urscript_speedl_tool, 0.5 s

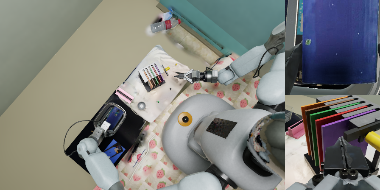R 203 1088 232, -97 24 6, 6 -1 100, 0. L -226 1211 -74, 22 91 35, 85 0 -53, 73. Camera 1286, 0 99 10, 100 0 0

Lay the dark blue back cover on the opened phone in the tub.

speedl(in_tool([-0.019, 0.020, 0.009, -0.06, 0.06, 0.02]), a=5) # right
rq_move(255) # right
speedl(in_tool([-0.031, -0.025, 0.006, 0.02, 0.00, -0.06]), a=5) # left
rq_move(164) # left
